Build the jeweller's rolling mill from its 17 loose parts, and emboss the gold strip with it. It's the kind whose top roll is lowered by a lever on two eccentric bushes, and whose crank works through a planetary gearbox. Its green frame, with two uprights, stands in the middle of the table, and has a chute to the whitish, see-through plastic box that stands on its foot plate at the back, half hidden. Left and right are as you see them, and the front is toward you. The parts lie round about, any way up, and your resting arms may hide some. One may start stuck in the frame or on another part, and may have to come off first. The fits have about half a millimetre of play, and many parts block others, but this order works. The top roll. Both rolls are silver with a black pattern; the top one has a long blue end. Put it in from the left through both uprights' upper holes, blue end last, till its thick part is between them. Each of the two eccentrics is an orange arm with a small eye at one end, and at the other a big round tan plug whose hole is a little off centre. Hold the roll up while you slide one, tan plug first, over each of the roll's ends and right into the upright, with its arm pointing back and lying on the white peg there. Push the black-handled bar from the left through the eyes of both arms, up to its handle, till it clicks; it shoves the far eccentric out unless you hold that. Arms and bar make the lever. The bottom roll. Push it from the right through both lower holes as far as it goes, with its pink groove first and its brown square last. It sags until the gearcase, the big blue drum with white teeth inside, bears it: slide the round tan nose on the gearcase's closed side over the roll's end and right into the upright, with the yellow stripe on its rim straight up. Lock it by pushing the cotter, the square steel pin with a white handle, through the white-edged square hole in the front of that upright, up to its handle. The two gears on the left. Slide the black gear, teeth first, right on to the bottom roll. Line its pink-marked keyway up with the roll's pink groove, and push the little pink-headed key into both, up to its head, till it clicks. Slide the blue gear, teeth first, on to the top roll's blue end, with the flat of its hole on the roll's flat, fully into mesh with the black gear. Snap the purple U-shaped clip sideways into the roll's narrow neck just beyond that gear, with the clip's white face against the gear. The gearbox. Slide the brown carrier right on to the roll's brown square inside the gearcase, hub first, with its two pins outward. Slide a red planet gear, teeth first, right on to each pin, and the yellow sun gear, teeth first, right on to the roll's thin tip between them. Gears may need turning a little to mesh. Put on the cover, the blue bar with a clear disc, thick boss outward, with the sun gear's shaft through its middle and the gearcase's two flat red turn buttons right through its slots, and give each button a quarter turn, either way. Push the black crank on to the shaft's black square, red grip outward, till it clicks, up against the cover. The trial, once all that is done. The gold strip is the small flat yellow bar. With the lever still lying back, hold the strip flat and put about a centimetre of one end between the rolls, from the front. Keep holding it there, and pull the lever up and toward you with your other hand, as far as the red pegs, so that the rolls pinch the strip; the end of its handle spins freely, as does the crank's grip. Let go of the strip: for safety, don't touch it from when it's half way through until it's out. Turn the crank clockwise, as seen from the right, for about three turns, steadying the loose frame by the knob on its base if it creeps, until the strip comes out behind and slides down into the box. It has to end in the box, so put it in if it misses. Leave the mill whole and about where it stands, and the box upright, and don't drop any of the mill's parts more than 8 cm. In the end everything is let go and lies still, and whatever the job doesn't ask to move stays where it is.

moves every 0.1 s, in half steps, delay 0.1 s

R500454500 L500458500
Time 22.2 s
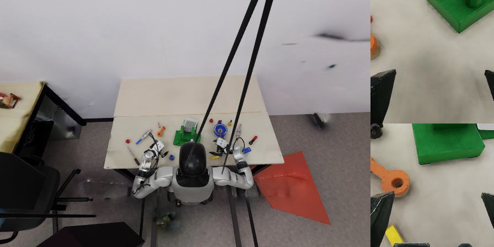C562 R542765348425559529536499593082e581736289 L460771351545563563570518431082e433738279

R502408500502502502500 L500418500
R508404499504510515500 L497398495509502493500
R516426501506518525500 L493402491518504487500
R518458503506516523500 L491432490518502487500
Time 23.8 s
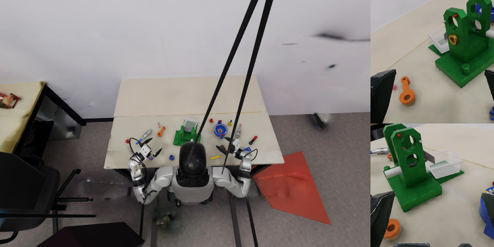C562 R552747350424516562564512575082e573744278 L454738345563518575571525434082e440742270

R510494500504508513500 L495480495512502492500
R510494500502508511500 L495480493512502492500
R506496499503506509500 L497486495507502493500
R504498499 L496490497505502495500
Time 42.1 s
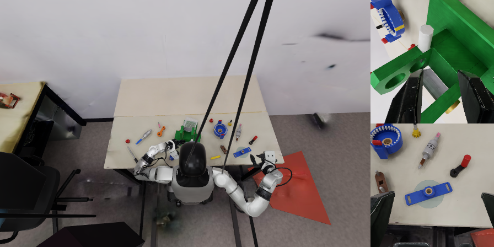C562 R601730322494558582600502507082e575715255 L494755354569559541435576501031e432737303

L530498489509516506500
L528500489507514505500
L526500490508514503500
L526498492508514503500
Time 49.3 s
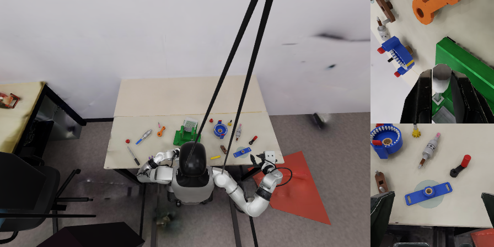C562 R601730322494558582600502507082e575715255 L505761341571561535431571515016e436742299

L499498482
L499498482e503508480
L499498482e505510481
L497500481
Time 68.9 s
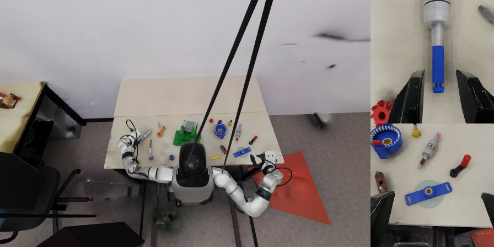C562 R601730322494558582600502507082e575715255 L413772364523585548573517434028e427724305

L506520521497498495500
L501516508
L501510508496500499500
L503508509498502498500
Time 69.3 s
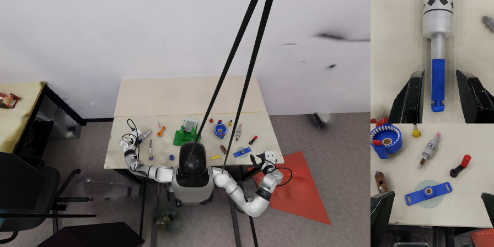C562 R601730322494558582600502507082e575715255 L415775366526585546575513435028e429726309

L504508513498502498500
L502510511498500498500
L500510510498500498500
L502508511498500498500
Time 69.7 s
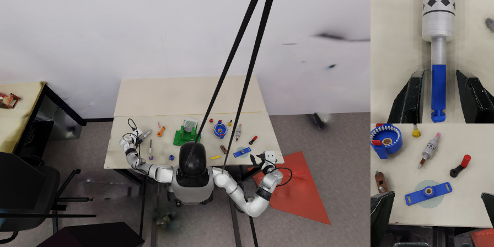C562 R601730322494558582600502507082e575715255 L416778368528585545575510435028e431726313

L499506508
L499500504
L499496504
L501494506
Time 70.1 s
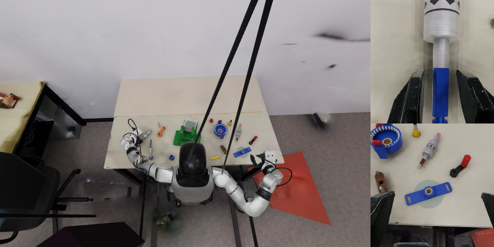C562 R601730322494558582600502507082e575715255 L416779368528585544576508435028e432727315

L499492506
L499492506
L501492506
L501492506
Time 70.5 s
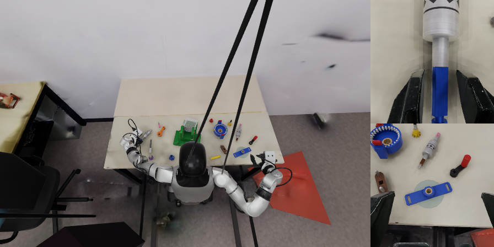C562 R601730322494558582600502507082e575715255 L416779368528585544576508435028e432727315

L501492506
L501492506
L501492506
L501492506
L501492506
L501494506
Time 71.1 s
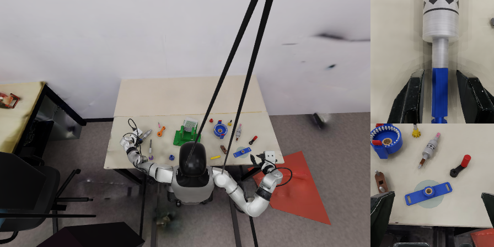C562 R601730322494558582600502507082e575715255 L416779368528585544576508435028e432727315

L499494504
L499492504
L501492506
L501492506
L499492506
L501492506
L499492506
L501492506
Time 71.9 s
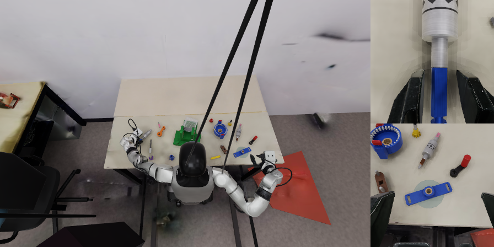C562 R601730322494558582600502507082e575715255 L416779368528585544576508435028e432727315

L499492506
L501490508
L499492506
L499492506
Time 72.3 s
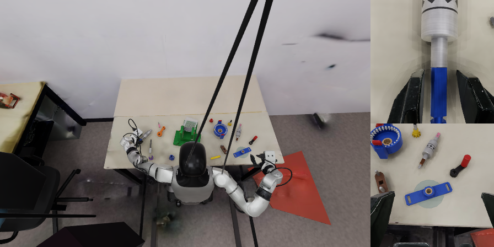C562 R601730322494558582600502507082e575715255 L416779368528585544576508435028e432727315

L501490508
L500488510
L498488510502502502472
L499490508502502502472
L499492506502502500486
L501494506502502500488
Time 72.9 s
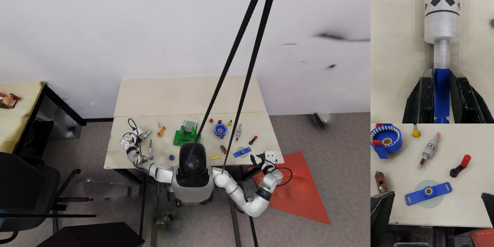C562 R601730322494558582600502507082e575715255 L416779368528585544576508435013e432726316

L501494506502502500488
L501492506502504502488
L501492506
L501494506
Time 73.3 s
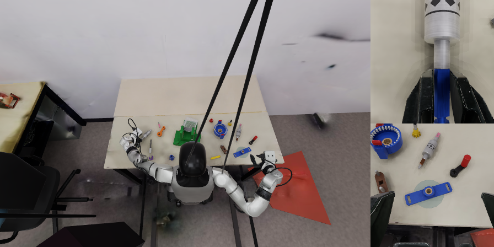C562 R601730322494558582600502507082e575715255 L416779368528585544575508435013e432726316

L501494506
L501492506
L503492507
L503494507
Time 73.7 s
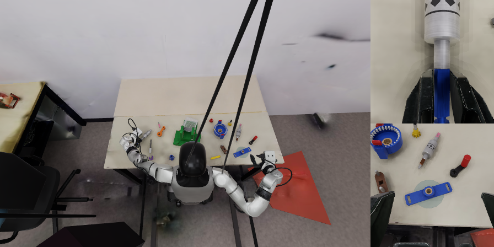C562 R601730322494558582600502507082e575715255 L416779368529585544575508435013e433726317

L501494506
L499494504
L499494504
L501494506
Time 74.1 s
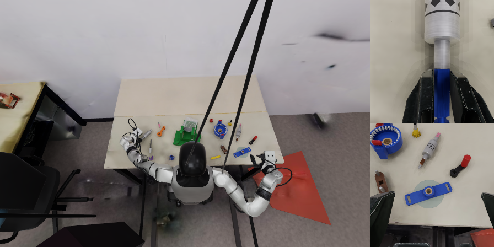C562 R601730322494558582600502507082e575715255 L416779368529585544575508434013e433726317

L499494506
L499494504
L501492506
L501492506
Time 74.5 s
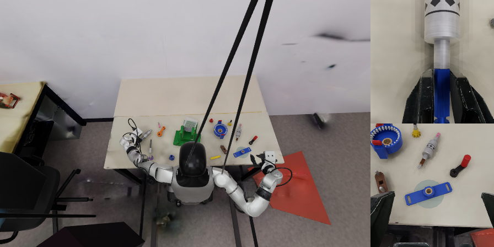C562 R601730322494558582600502507082e575715255 L416779368529585544575508434013e433726317

L499494504
L499494504
L499494504
L499494504
L499494504
L499494504
L499494504
L499494504
L499494504
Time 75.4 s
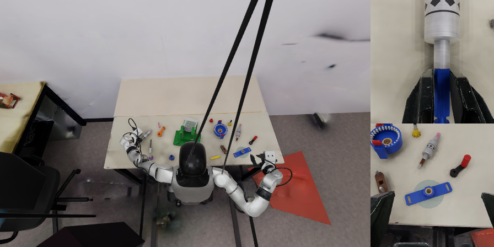C562 R601730322494558582600502507082e575715255 L416779369529585544575508434013e433726317

L499494504
L498494502
R481514519499486508500 L499484504
R463528540498474514500 L499472504
R463530540498474514500 L499472504
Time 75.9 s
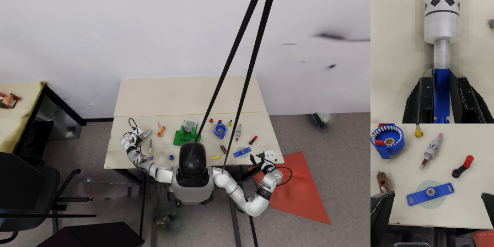C562 R599731323489558581599504511082e576716256 L416778368528586542574509434013e432726316

R457532537498474514500 L503464509
R450534542499470516500 L503462509
R453528539500472514500 L501464508
R449530536500470512500 L499460506514508500490
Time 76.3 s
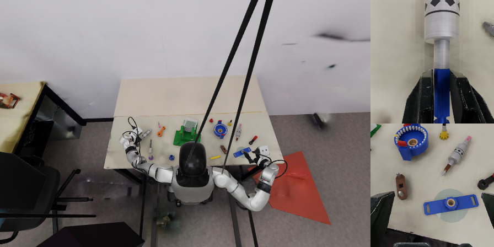C562 R591737332469556577595512529082e580718262 L416774368528586542574509433014e430725313

R441530539500466512500 L496456501524518504490
R445526537500468510500 L497454504525520506490
R442526533499468506470 L504450511530522505490
R436526532501466504470 L504448511531522507490
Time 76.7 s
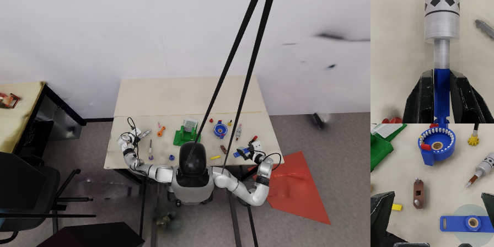C562 R582742338453554570588518545070e583719267 L415769367530583547567517428014e428724309

R438522530502468502482 L503452509529520507490
R433522525502468500500 L510452512529520507490
R425522524503466496500 L516450515531522507490
R430518520505468495500 L514454513529520507490
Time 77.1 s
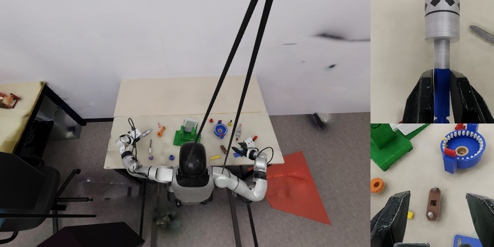C562 R573746342442553562579519559053e584721272 L416765367532579553558528423014e427723305

R428516518506466491500 L522454516531522507490
R422514515508464489500 L530454515533522508490
R431510513508468489500 L528458515529520507490
R430514508506466487500 L535452520533522508490
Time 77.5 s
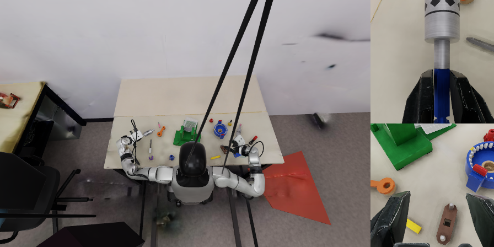C562 R561748346433554551567513574052e586722278 L420762367536573558546540421014e426724301

R424514507507462485500 L541450521535526508490
R442510504506470489500 L532462516527520507490
R445514499504470487500 L536464516529520507490
R441516498505466485500 L540464515531524507490
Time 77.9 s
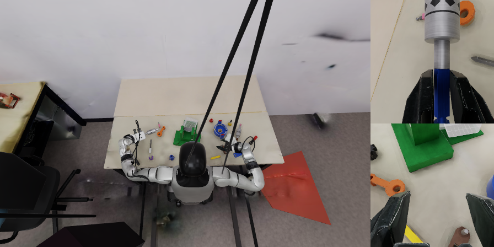C562 R550751347428558539551506586052e587721286 L426756370542565564532555423014e426724299

R434514497505456481500 L552460515537530508490
R437520491504456478500 L556456518539530511490e500502500
R446522485502456476500 L567458522541530511490e502504502
R453524480500456476500 L576466521539532511490
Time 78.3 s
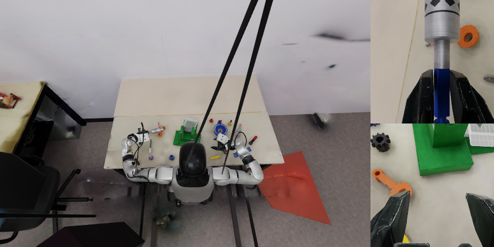C562 R539753348427565523528497596052e587720294 L436752373550555567515571431014e426726299

R463526477498460475500 L581474522535530510490
R471524479498462477500 L585478523535528508490
R478518484499472482500 L568480520527522507490
R484516487501474482500 L568482520525520506490
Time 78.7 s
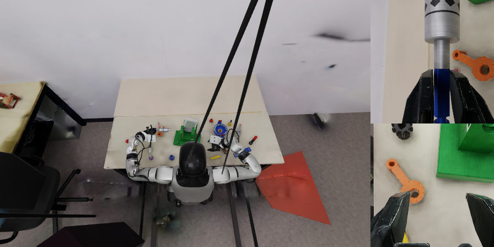C562 R534755346432573509507495600052e586720301 L448750376558547567501581442014e427728301

R486514487501474482500 L565482521525518506490
R485512491503474482500 L568486520524518504490
R489508494502482486500 L546486516518512503490
R491512494505478481500 L525486508512508502490
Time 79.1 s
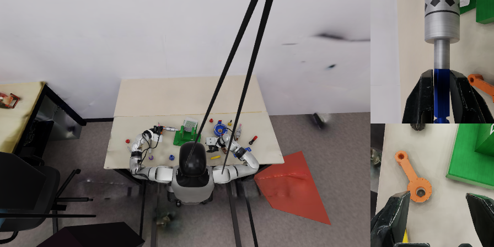C562 R532758344440580499492495600052e584721307 L460749379564541565491588453014e430731304

R489516492506470475500 L510484504508504499490
R489520492507464469500 L505484505507502497490
R493524491506464466500 L503482505505500497490
R497516495506476477500 L503484507505500497490
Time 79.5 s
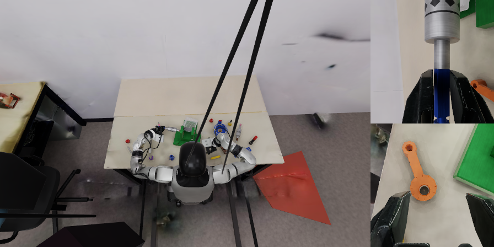C562 R530761343453588491472495596052e582721313 L461749379564541564489588454014e430732305

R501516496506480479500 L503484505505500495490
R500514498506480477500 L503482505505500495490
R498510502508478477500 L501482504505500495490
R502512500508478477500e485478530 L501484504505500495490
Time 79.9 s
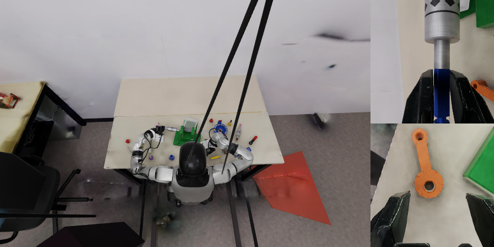C562 R530763342464593488462497593052e580721317 L461749379564542564489588454014e430732305

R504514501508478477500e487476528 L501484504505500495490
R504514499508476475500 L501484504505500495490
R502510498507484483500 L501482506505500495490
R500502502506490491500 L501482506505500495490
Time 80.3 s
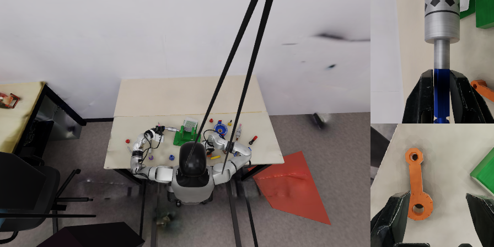C562 R531766342478597487451500587052e577719321 L461750379564542564489588454014e430732305

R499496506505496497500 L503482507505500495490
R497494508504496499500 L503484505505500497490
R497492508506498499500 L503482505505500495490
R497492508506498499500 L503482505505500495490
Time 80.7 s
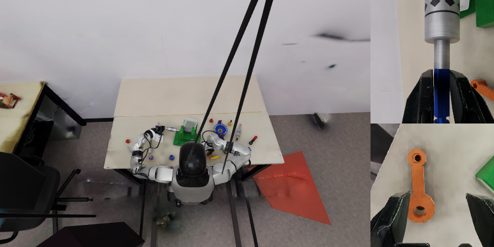C562 R531767341481597487450502587052e577719322 L461750379564542564489588454014e430732305

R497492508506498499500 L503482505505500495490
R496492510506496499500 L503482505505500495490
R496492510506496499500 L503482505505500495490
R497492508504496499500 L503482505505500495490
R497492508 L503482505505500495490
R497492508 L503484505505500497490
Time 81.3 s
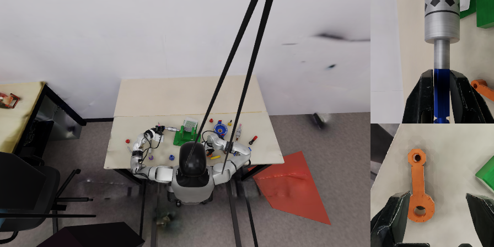C562 R531767341481597487450502587052e577719322 L461749379565541564490588454014e430732305

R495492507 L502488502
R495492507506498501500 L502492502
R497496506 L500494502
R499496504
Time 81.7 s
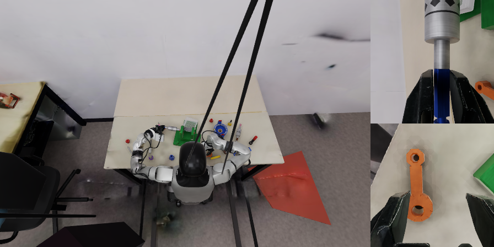C562 R531766341481597488449501586052e576718322 L462748380565540565490589455014e430732306

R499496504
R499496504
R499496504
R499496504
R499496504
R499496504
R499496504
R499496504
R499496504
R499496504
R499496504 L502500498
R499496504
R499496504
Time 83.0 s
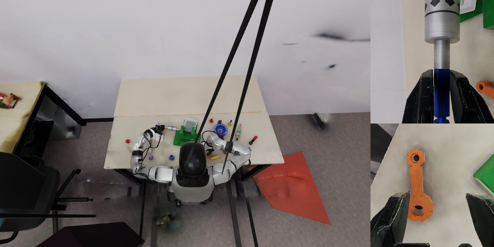C562 R531766341481597488449500586052e577718322 L462747380565539565491589456014e430732306

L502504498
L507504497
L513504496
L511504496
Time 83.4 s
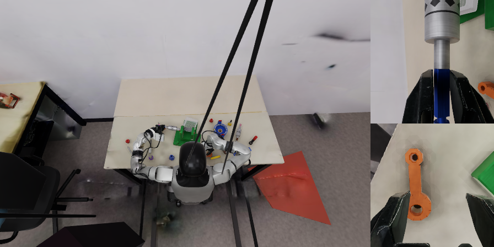C562 R531766342481598489449500586052e576718323 L463747380565538565491589456014e430732305

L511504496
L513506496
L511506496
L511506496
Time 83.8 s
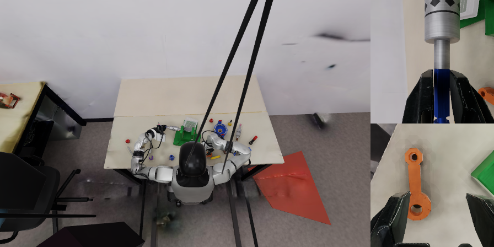C562 R531766342481598489449500586052e576718323 L464747380565538565492589456014e430732305

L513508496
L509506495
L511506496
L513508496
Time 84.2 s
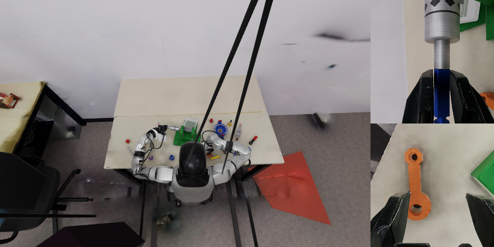C562 R531766342481598489449500586052e576718323 L466747379565538565492590456014e431733305

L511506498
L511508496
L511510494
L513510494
